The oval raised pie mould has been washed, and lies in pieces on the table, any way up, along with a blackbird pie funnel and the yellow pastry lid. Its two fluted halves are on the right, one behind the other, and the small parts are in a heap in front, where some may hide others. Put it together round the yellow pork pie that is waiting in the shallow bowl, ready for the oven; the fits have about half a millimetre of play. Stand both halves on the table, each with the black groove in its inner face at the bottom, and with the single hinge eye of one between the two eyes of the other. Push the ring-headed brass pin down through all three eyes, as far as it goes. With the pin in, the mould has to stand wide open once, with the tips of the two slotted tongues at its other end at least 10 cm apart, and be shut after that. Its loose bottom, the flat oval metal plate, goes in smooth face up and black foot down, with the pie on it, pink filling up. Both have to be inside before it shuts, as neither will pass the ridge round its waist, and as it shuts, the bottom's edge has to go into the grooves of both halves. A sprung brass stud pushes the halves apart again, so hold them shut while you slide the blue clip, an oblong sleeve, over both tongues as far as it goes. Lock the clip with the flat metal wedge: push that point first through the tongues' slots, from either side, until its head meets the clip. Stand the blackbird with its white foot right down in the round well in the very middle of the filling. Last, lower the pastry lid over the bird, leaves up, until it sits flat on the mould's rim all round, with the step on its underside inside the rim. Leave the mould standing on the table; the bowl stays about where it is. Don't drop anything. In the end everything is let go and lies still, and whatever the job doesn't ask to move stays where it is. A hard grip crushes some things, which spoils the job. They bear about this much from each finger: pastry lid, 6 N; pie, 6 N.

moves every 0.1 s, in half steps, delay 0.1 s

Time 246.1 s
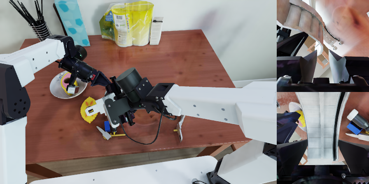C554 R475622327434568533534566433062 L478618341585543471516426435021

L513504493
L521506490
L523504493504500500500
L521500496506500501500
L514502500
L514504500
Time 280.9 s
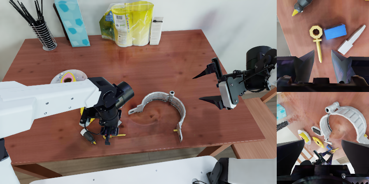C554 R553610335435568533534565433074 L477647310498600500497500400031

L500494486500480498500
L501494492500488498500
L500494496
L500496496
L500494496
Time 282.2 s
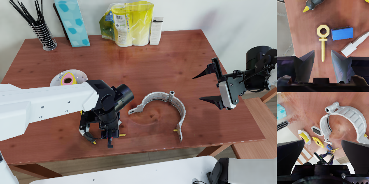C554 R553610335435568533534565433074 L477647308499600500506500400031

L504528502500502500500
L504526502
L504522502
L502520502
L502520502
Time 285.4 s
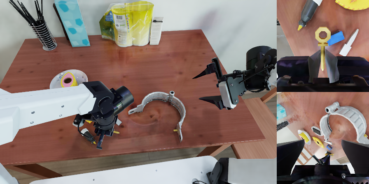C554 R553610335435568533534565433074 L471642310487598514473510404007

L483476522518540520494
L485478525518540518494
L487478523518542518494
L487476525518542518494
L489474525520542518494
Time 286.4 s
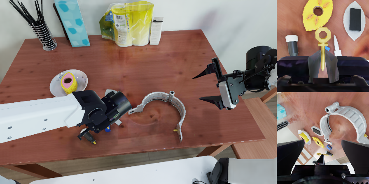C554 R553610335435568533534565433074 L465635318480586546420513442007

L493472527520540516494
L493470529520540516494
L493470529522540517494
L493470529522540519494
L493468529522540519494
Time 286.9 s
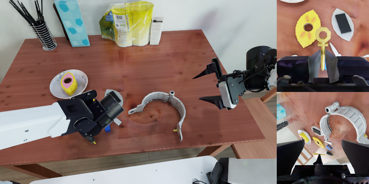C554 R553610335435568533534565433074 L463632322487578561404506471007

L493468527522540517494
L495468528522540517494
L497468528522538517494
R470498501498496500466 L499468526521534512494
R439496501494492499466 L502470522517530510494
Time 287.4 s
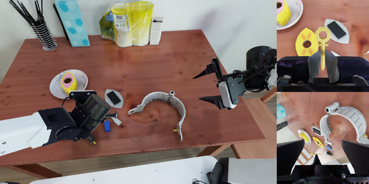C554 R551610335434568532535565433062 L461628326497569572400494501007

R425496504492492499479 L504472521515526508494
R451498505494498499500 L504478517512518503494
R451496507496500500500 L504478515512518503494
R439496507494496497500 L502476516514522504494
R425494508494494499500 L502472518515524506494
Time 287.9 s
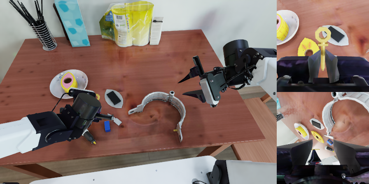C554 R535609335432570524541562433041 L460626328504565576402487517007

R449498508 L504474517514518504494
R449498508494498499500 L506474515514520504494
R439496509494496499500 L504474515514522504494
R427494508494494499500 L504470519515524506494
R449496508 L504472515514520504494
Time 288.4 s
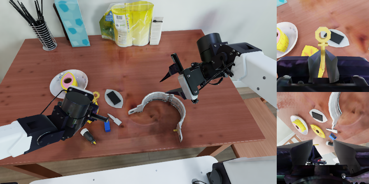C554 R519608336431571516545559433041 L459624330512561579407478531007

R447496508496498500500 L504474515514520504494
R437496509494496499500 L504472515514522504494
R422494509494492499500 L504470517516524504494
R447498508 L506472515514520502494
R447498508496496500500 L506472515514520504494
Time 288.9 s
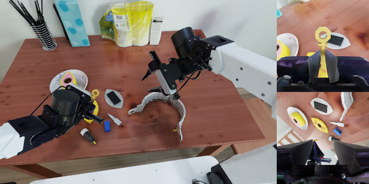C554 R505607336431572509549556433041 L458623332521558579415471543007

R437496509494496499500 L504470515516522504494
R423496507494494499500 L502468516518526504494
R445498506496496500500 L504470515514520502494
R445498506496496500500 L507470513514520504494
R437496507494494499500 L504470515516522504494
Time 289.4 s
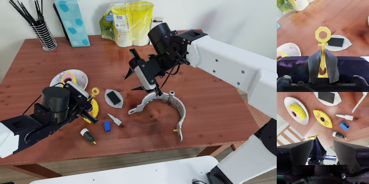C554 R491606338431572503553553434041 L457622333529556578424464554007

R427498504494492499500 L504466517517524506494
R447502504494496499500 L507468513516520504494
R455502503494498499500 L507470511514518502494
R459500505496498500500 L507468513514516500494
R459500503496496500500 L505468513514516500494
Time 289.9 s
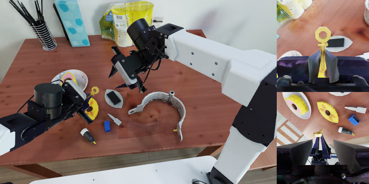C554 R477605338431572497556551435041 L456620335536554576434456562007

R468502502 L507470511512514499494
R474504501496498498500 L507472509512512499494
R478504502 L507472509510510499494
R481504504 L505474509510508497494
R483504504498500500500 L505474509510506497494
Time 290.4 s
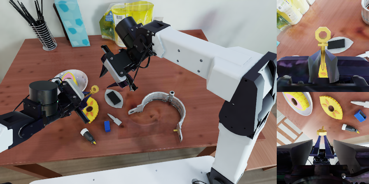C554 R471605338431572494558549435041 L456619336540552575440453565007

R483504504 L505476507510506497494
R483504504498498500500 L507476507510508497494
R486504500 L507476507508506497494
R492504501 L507478507508504497494
R496504500 L505478507506504497494
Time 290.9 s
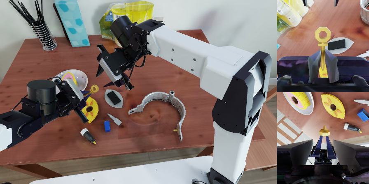C554 R469604339432573493559549436041 L456618336542552575442451566007

R496504502 L505480507506502497494
R496506502 L506482505506502497494
R496504502 L504488502
R498502502 L502492502
hold
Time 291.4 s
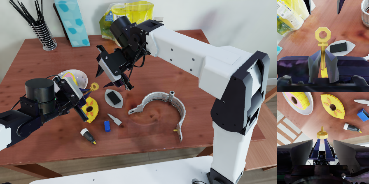C554 R468605339432573493559549435041 L457616337543549576442450565007

hold
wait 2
R490510499
R482518498
R480522496498500500500
R484520498
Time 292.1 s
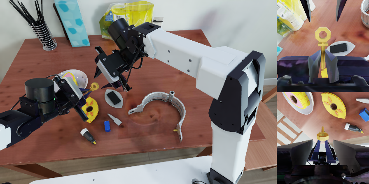C554 R466607338431572492559549435041 L457616337544549576443450565007

R488516501
R490516501
R490514501
R494514501
R494512501
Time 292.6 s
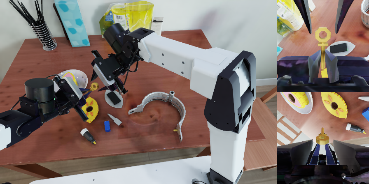C554 R463610338431572491559549435041 L457616337544549576442450565007

R494512501
R496510502500500496460
R500508502500500496460
R504506502502502498474
R506506503502502498475
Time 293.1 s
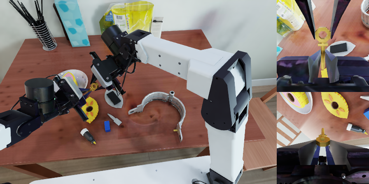C554 R461611338431572491559548435026 L456616337544549576443450565007

R506504503502502496475
R506504503502502496475
R506504503
R504504502
R504504502
R504504502
R504504502
R502504502
R502504502
R502504502
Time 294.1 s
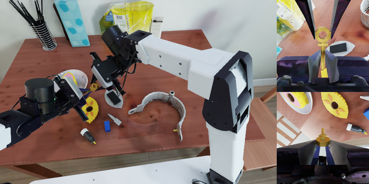C554 R462611338431572491559549435026 L457616337544549575443450565007

R502504502
R502504502
R502502502
R502502502
R502502504
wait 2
L500500500500500500514
L500500500500500500514
L500500500500500500511
R489484489495494509490 L499510494
R486482484495492511490 L499512494
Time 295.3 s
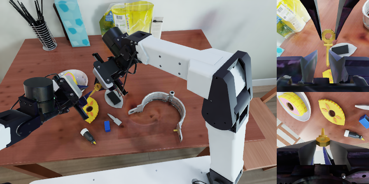C554 R464614340434575494559547434026 L457614338544547577442450564020

R487484489497494508490 L499512494
R493490493497496506490 L500508496
R496494498 L489492477
L477478457
R529502507503494492490 L470486462
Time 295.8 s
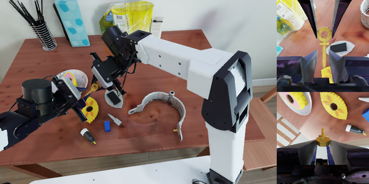C554 R462612338432572491559548435026 L454612334543547577442450564020

R561506511508490483490 L472508477
R579510511509486477490 L474518485
R561508509506490483490 L483510490
R561504509508488483490 L495504493
R568504508508484481490
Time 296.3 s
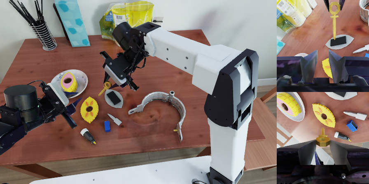C554 R474613341441580489570544443026 L449614330543549576442450564020

R583506513509484477490
R563506509506488481490
R564508507506488481490
R568508504506484479490
R585510510509484475490
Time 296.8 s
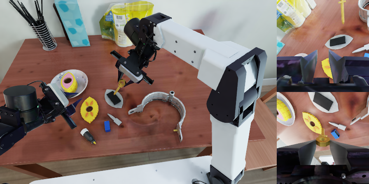C554 R489613343453588488581537454026 L449614330544548576442450565020

R564506507506488481490
R564506505506488481490
R570504504506484479490
R587506510507484475490
R566504505506488481490
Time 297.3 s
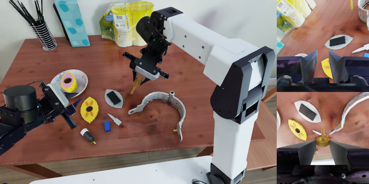C554 R505615347467594490589527465026 L449614330544548576442450565020

R564504503506488481490
R570504502506484479490
R590506508507484475490
R568504504504488480490
R566504503504486480490
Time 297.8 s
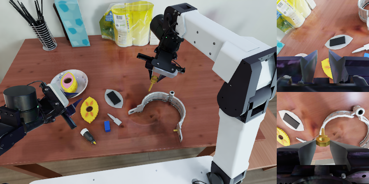C554 R519615350481598494595517474026 L449614330544548576442450565020

R566504501502484478490
R574504502505486476490
R566502501504488478490
R543500497502492486490
R532506498499494488490
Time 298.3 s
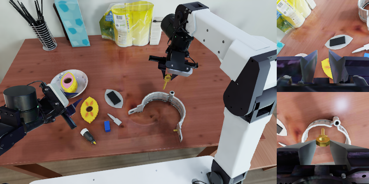C554 R531616352492600497598508484026 L449614330544548576442450565020

R530512497499494490490
R532512498501494488490
R528510497501496490490
R524508499501496490490
R524508499501496492490
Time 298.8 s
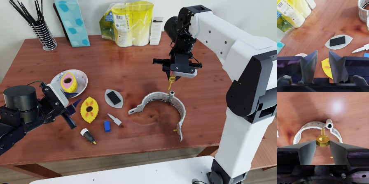C554 R535619353496600498599504487026 L449614330544548576442450565020

R525506497501496492490
R525506497501498492490
R519504496499498492490
R515502496499498492490
R511500495499500494490
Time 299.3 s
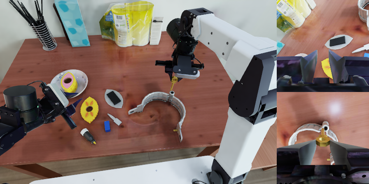C554 R537620353498600499599502489026 L449614330544548576442450565020

R511500495
R511500495
R511500493
R509500493
R505500494
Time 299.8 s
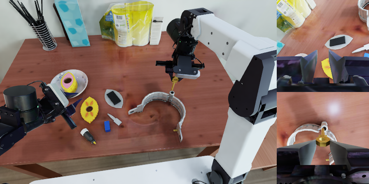C554 R538620353500600499599500489026 L449614330544548576442450565020

R502498496
hold
hold
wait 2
R500504500
R500510500498500498490
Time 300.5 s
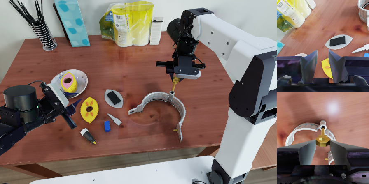C554 R539620352501600498599499489026 L449614330544548576442450565020

R500514502
R498516504
R498516504
R498518504
R498518504
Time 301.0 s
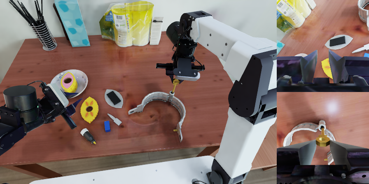C554 R539623352502600497599498489026 L449614330544548576442450565020

R497516506
R498516504
R498518504
R498516502
R498516502
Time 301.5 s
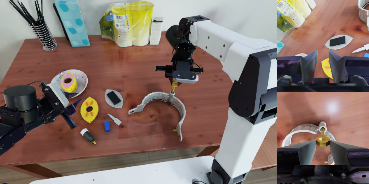C554 R539626352501600498599498489026 L449614330544548576442450565020

R498518502
R498518502
R498518502
R498518504
R500516504
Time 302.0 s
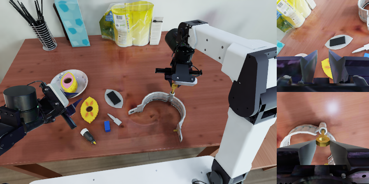C554 R539629352501600498599499489026 L449614330544548576442450565020

R500518504
R500520504
R500518504
R500516504
R500518504
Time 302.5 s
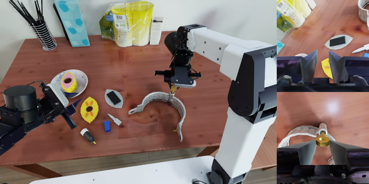C554 R538632352501600498599499489026 L449614330544548576442450565020

R500518504
R500518504
R500518504
R500516504
R500516502
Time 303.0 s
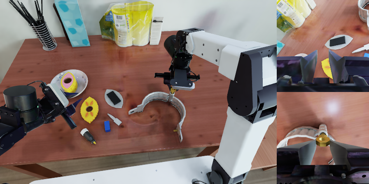C554 R538635352501600498599498489026 L449614330544548576442450565020

R500518500
R500516500498500500490
R500510502
R500506502
R500506502
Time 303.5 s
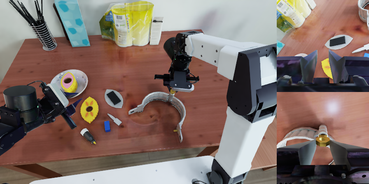C554 R538637352501600497599498489026 L449614330544548576442450565020

R502506500
R500506500
R500506500
R500506500
R500506502
R500502500500500500523 L513516513485498506540
R500500500502500500523 L523530527472496513540
R500500500502500500520 L526542533464492518540
R500496502 L523548531462490518535
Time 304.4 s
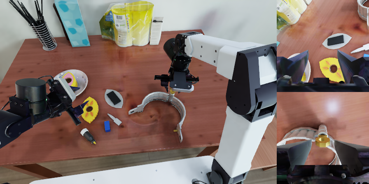C554 R539638352502600497599498489048 L453618335539560569445456570065

R500470500 L523548529460490518523
R500448500 L523548527460490518509
R493432487 L525548525460492518500
R489432471 L523550525460492520500
R481438454 L520546520462492518500
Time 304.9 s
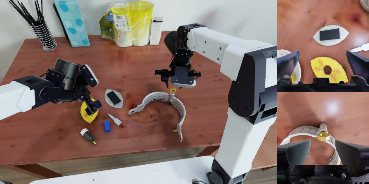C554 R537628351501600498599499489048 L461628344526583550445470578088

R476444443 L516542516464492516500
R480454449 L513534511472494513500
R480456449 L513534511472494515500
R480454447 L515536514470494515500
R480454449 L513536510472494513500
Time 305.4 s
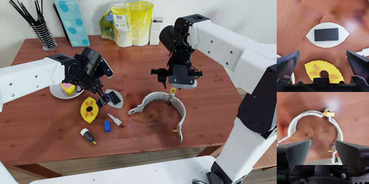C554 R532617340502600498599498489048 L466635350516594532444482581088

R489472471 L513536508470494515500
R497488488 L515534510470496515500
R498494496 L511534507472496515500
R498494496 L502526496479498510500
R498496498 L500520496483498508500
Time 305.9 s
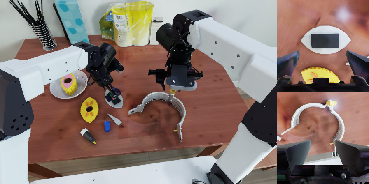C554 R531614337502600498599498489048 L469641354507599515443492581088

R498496498 L504518498483498508500
R500496498 L504522498483496508500
R500496498 L505522494483498508500
L504520496483498508500
L504520496483498508500
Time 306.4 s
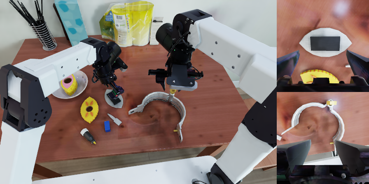C554 R531614336502600498599498489048 L471643357503600508441496581088

L503522494483498508500
L499518490487500505500
L498512486492500503500
L497508490494500503500
L497506492
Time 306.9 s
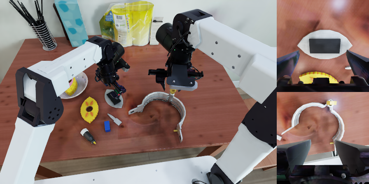C554 R531613336502600498599498489048 L472644357501600502441499581088

L499508492
L497512490
L499508492
L498504496
hold
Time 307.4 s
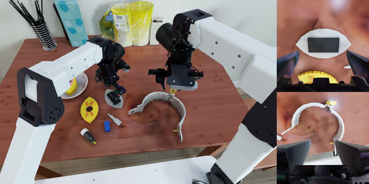C554 R531613336502600498599498489048 L472645356500600500441500581088

hold
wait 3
L500514502
L502526502
L502530502502498498500
L502524504
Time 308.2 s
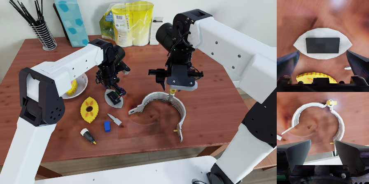C554 R531613336501600498599498489048 L471650355499600499441500580088

L503514506
L503506508
L504508504
L502508504
L502508504
